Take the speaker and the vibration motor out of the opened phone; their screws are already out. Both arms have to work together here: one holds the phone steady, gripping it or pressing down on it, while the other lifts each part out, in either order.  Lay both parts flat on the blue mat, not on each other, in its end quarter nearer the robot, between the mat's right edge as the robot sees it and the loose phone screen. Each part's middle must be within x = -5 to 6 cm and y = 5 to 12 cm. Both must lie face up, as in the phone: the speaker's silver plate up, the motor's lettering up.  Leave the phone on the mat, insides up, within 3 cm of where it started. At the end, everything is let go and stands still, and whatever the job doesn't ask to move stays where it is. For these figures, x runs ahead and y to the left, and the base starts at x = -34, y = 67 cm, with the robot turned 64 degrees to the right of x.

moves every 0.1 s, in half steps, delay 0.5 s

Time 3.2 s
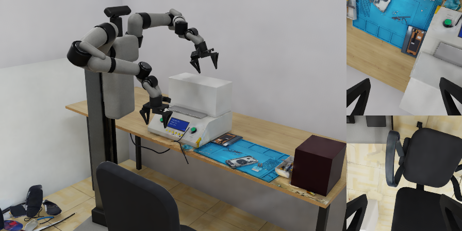C520 R482652637500600501589501454090e409565613 L546603701531594488415533541089e501549786

B519503492
B519503492
B519503492
B519503493
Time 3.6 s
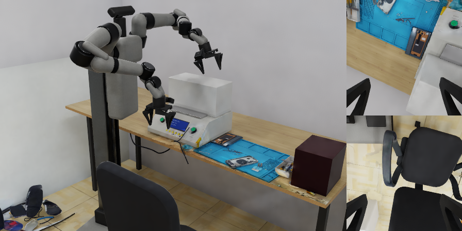C520 R486652635500600501588501453090e413565611 L550603697530594487416533542089e507549783

B519503493
B519503493
B519503492
B519503492
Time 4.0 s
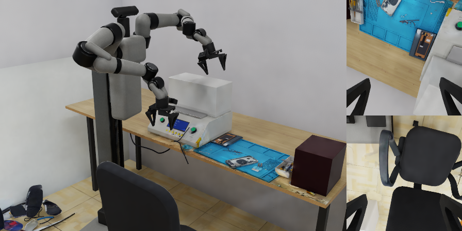C520 R489652632500600501587501451090e416565610 L555603694530594487416533544089e513549780

B519503492
B519502493
B519502493
B519502493
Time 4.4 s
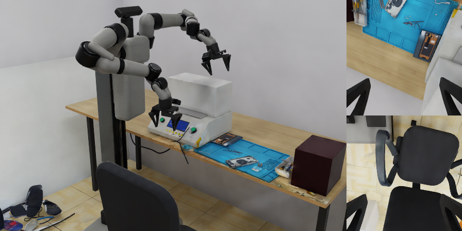C520 R493652630500600501587501450090e419565608 L559603690530594486417533545089e518549777

B519502492
B520502492
B520502492
B520502493
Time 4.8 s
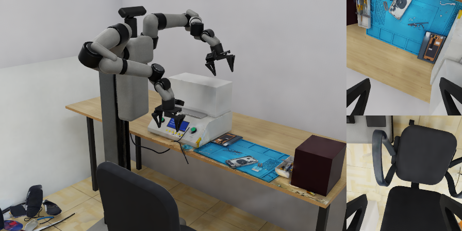C520 R496652627500600501586501449090e422565607 L563603686530594486418533546089e524549774

B519502493
B519502493
B519502492
B519502492
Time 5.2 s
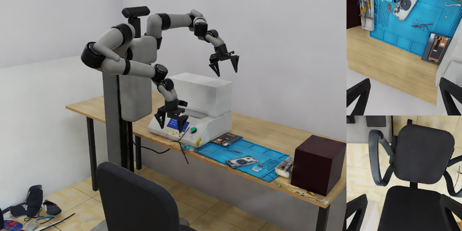C520 R499652624500600501585501447090e425565605 L568603682529594485418533548089e530549770

B519502492
B519502493
B519502493
B519502492
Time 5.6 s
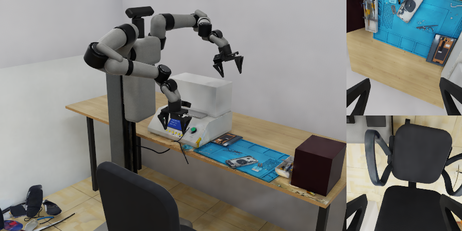C520 R503652621500600501584501446090e428565603 L572603678529594485419533549089e535549767

B520502492
B520502492
B520502493
B519502493
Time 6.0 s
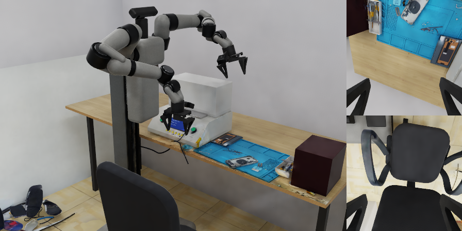C520 R506652618500600501583501445090e431565601 L576603674529594484420533550089e541549763

B519502493
B519502492
B519502492
B519502492
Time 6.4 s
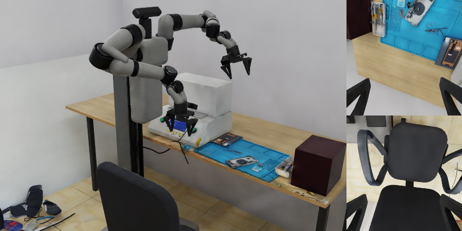C520 R509652615500600501582501443090e434565599 L580603670529594484421533551089e546549760

B519502492
B515502495
B510501497
B505500499
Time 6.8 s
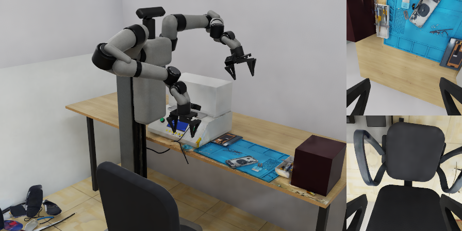C520 R512652612500600501581501442090e437565598 L584603666528594484422533553089e552549756

hold
hold
hold
R517510512500494500460 L505524496502494506460
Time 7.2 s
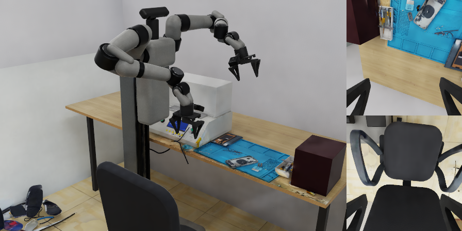C520 R515652609500600501581501441090e439565596 L587603662528594483422533554089e556549753

R535522524500486500460 L508550491506490511460
R549530536500480500460 L510572487508486517460
R551532539500480500460 L506578488508486521460
R553532541500478500471e566524495 L509576486510484520460
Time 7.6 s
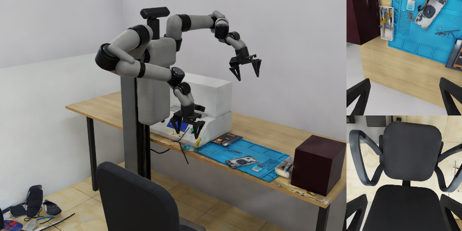C520 R515652609500600501581501441090e441566595 L588603662528594483422533554089e557550752

R535520527500486500487e544508499 L504548492507490512475e515516469
R539516526502484499500 L500550490504492512495
R547524530500482497500 L506556488505488514500
R556534538500476500500 L515572486508484517500
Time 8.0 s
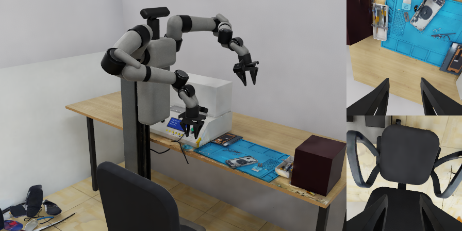C520 R523657614500600501586500449023e447570594 L590614660521597489415524548025e561554747

R532522533501484502500 L501552492504492512500
R533524531501484502500 L500550493504490512500
R540532530500480500500 L504560492505486514500
R550540540502474499500 L507574490506484518500
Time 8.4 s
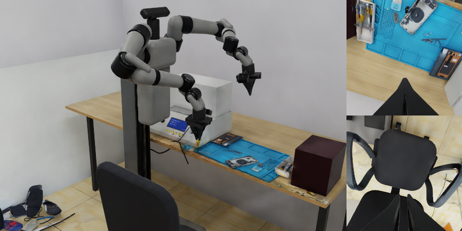C520 R531661618500600500591500459009e457574594 L592625659512599495410513541000e564559740

R529524536503482500500 L496552495505490514500
R526524528501484502500 L498550494504490512500
R536530528498478501500 L503558490502486513500
R545538534500474500500 L504578492504482519500
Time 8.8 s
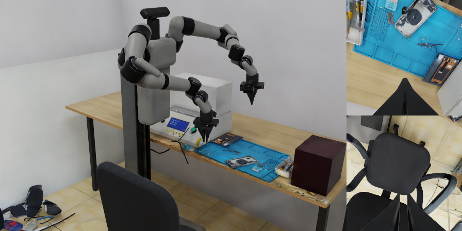C520 R539667623500600500595500470009e465578595 L594636657504600498406504533000e567566735

R527524532503482500500 L496556501505490514500
R523526528501484502500 L496550495503490510500
R532530526498480501500 L502554489501488512500
R538538534500474500500 L502576493502484516500
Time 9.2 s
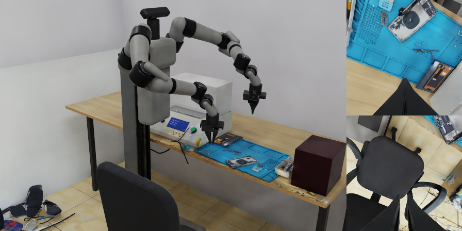C520 R546672628500600499598500482009e473583597 L595647656495600501403495525000e568573729

R524524532503482500500 L493556500504490512500
R521524524501484502500 L495550496501490512500e496526478
R526530521498480501500 L500556490500486510500
R533536528498476501500 L504574495500482513500
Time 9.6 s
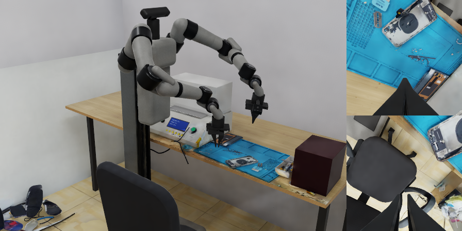C520 R552677632500600499600500495009e479586600 L596658655486599502402486516000e569581724

R520522527501482502500 L492554499500492510500
R520522523501482502500 L492552499500492510500
R524528519500478500500 L499558496500486510500
R526534521500478500500 L500568497501484512500
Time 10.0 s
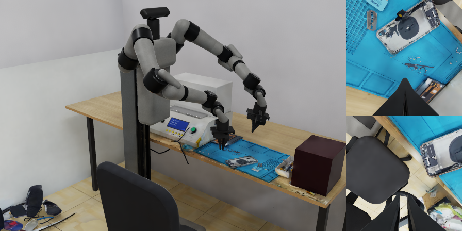C520 R558682636500600499600500508009e485590603 L596670655478597502403478506000e568588720

R518520524502484499500 L490556503502490509500
R516514518502488499500 L489542496499492508500
R516516511500488500500 L498534494499492506500
R516518511499488498500 L500534497499492506500
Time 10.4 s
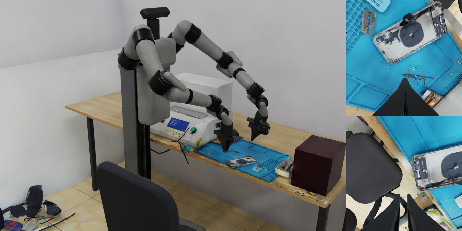C520 R562688640499600499598501521009e490593607 L596680655471596499404471497000e566595715

R514512515500490497500 L493532500499494506500
R512510513502490499500 L493528500499496506500
R509510508502492499500 L496520498500496503500
R509508506 L496516498
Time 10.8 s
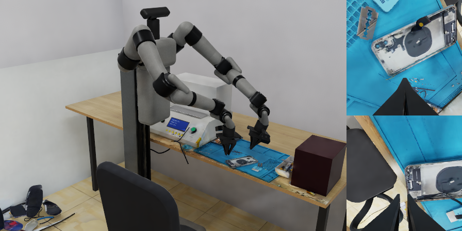C520 R565692642498600499595502531009e493596610 L596690656466594498407466490000e564600711

R506506508502496499500 L496514498500498503500
R508506507500494500500 L500514500
R508504507499494498500 L500514500500496503500
R508504507 L496512498
